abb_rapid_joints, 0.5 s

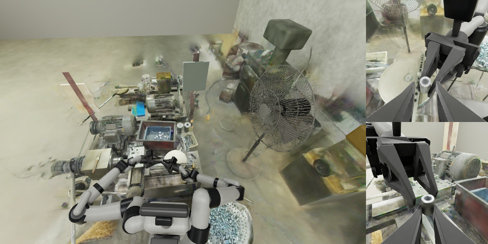R joints -39 51 -76 -118 40 -22 -5, 368 80 298, 36 93 1, 93 -36 1, 14. L joints 42 95 58 -141 77 9 -49, 367 98 321, 16 -92 -36, -99 -17 -2, 27. Camera -114 -61 1286, 66 0 -75, 2 -100 2
T_ROB_R: MoveAbsJ [-39.4,51.5,-75.7,-118.4,39.6,-21.9,-4.8], vmax, fine, tool0;
T_ROB_R: g_MoveTo 14.3;
T_ROB_L: MoveAbsJ [41.6,94.7,58.2,-141.0,76.7,9.2,-48.6], vmax, fine, tool0;
T_ROB_L: g_MoveTo 26.6;

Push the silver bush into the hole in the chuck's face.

T_ROB_R: MoveAbsJ [-39.4,51.5,-75.7,-118.4,39.6,-21.9,-4.7], vmax, fine, tool0;
T_ROB_R: g_MoveTo 0.0;
T_ROB_L: MoveAbsJ [41.0,97.2,57.3,-141.3,77.8,7.9,-46.5], vmax, fine, tool0;
T_ROB_L: g_MoveTo 26.3;
